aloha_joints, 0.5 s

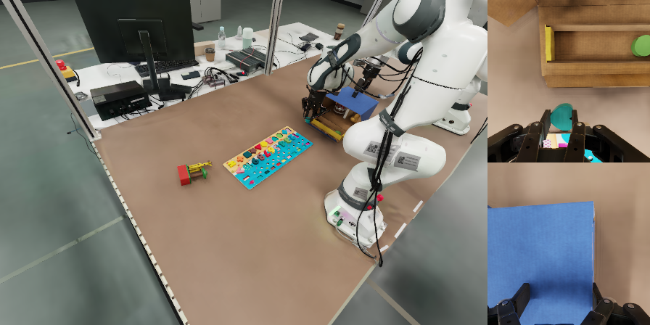R joints 43 11 5 -132 17 152 31, 366 -85 117, -1 23 -97, 4 -97 -23, 80. L joints -62 12 28 -138 -11 149 63, 417 257 76, -1 0 -100, -100 -3 1, 31. Camera -58 1153 752, 48 -46 -75, -63 -77 8
[-1.082, 0.206, 0.490, -2.415, -0.184, 2.595, 1.108, 0.36, 0.758, 0.189, 0.089, -2.296, 0.295, 2.657, 0.542, 0.91]

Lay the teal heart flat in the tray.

[-1.126, 0.299, 0.358, -2.227, -0.171, 2.503, 0.903, 0.00, 0.758, 0.200, 0.090, -2.296, 0.297, 2.660, 0.538, 0.91]
